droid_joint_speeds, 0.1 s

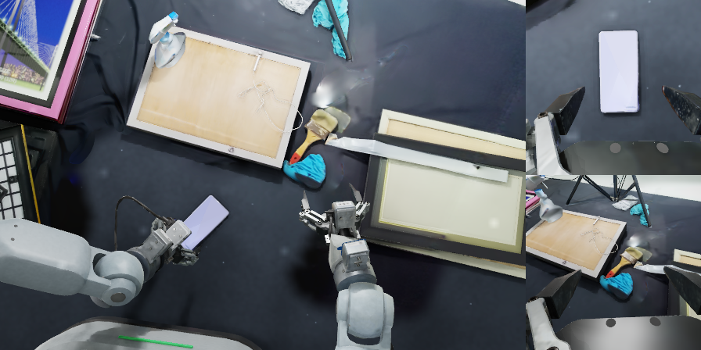R joints -95 58 40 106 25 -20 -17, 414 -325 239, 78 23 -59, 27 -96 -2, 101. L joints 11 -64 94 -99 -92 4 -49, 275 -11 79, 34 -26 -91, -61 -79 0, 93. Camera 290 -197 1246, 13 2 -99, 13 -99 0

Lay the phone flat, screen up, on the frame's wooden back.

[0.00, 0.00, 0.00, 0.00, 0.00, 0.00, 0.00, 0.00, 0.17, -0.24, -0.03, 0.55, -0.01, -0.04, 0.25, 0.08]
